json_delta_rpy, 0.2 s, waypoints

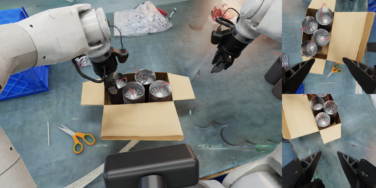R 461 -327 310, 9 24 -97, 92 -39 -1, 48. L 452 68 292, 2 -13 -99, -99 -12 0, 82. Camera -4 21 849, 57 -8 -82, -14 -99 0

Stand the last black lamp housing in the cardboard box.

{"done": true}
